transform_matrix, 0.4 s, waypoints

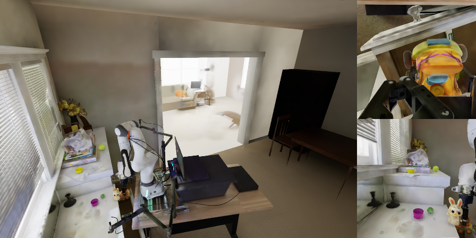R 223 -79 -258, 1 19 -98, 2 98 19, 67. Camera -70 1235 1011, -16 -91 -37, -98 18 0
matrix: -1.000 0.017 0.009 0.223 0.018 0.982 0.188 -0.079 -0.005 0.188 -0.982 -0.258; gripper: 0.067

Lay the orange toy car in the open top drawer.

matrix: -0.997 -0.059 0.047 0.235 -0.045 0.966 0.256 -0.065 -0.061 0.253 -0.966 -0.321; gripper: 0.027
